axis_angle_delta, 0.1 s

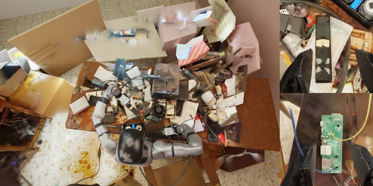R 122 -246 18, -8 37 -92, 98 22 0, 44. L 287 84 121, -39 -46 -80, -77 64 1, 58. Camera 63 -17 1096, 31 1 -95, 6 -100 1

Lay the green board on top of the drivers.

right position: 0.0 -0.1 -0.4; rotation: -0.08 -0.09 -0.99 0.6; gripper: 4.6
left position: 0.0 0.0 0.0; rotation: 0.40 0.36 -0.85 0.1; gripper: 5.8
